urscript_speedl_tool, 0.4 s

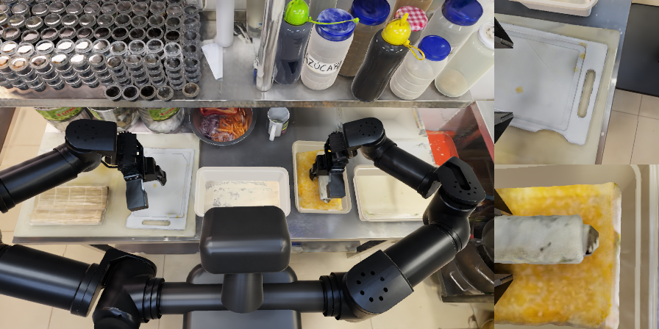R 283 1014 417, 1 100 0, -100 1 2, 55. L -280 894 342, 0 100 0, -98 0 -19, 66. Camera 1067, 2 91 41, 100 -2 0

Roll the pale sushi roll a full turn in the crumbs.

speedl(in_tool([0.000, 0.048, -0.043, 0.00, 0.00, 0.00]), a=5) # right
rq_move(120) # right
speedl(in_tool([0.000, 0.000, 0.000, 0.00, 0.00, 0.00]), a=5) # left
rq_move(95) # left
